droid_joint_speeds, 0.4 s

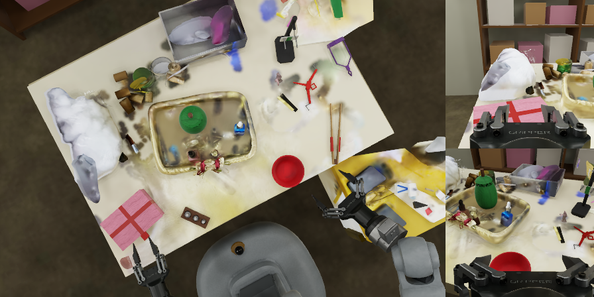R joints -120 73 72 134 21 -33 -38, 304 -350 202, 79 21 -58, 25 -97 0, 102. L joints 112 -74 -25 -123 -11 4 -12, 393 207 141, 96 -5 -28, -5 -100 0, 49. Camera 469 -108 1263, 5 -3 -100, -47 -88 0

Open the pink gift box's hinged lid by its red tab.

[0.00, 0.00, 0.00, 0.00, 0.00, 0.00, 0.00, 0.00, 0.03, -0.10, 0.22, 0.25, 0.13, -0.22, -0.26, 0.93]
